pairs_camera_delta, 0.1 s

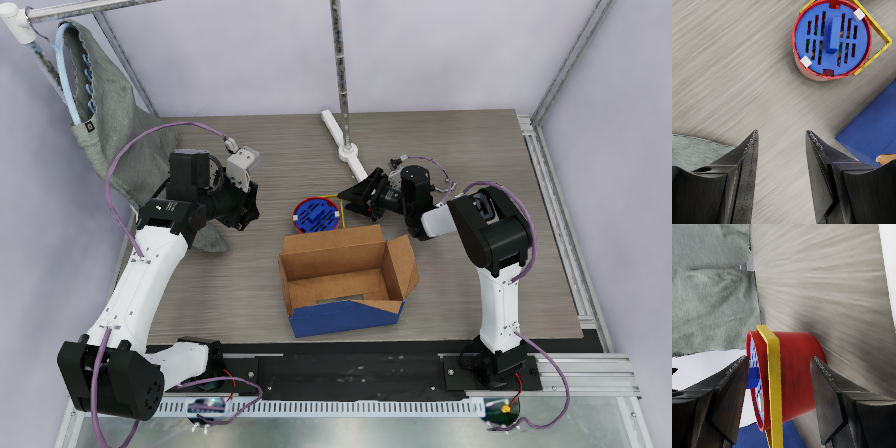R 30 -61 1060, -82 -28 50, 33 48 81, 51. L -184 -34 881, 45 -21 87, 82 49 -31, 36. Camera 950, -2 -51 -86

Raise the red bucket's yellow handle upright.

R: position x=-16 y=-10 z=-6 rotation rx=+1.1 ry=-0.9 rz=+1.1 grip=+1 | L: position x=+0 y=+0 z=+0 rotation rx=-0.1 ry=-0.1 rz=+0.0 grip=+1
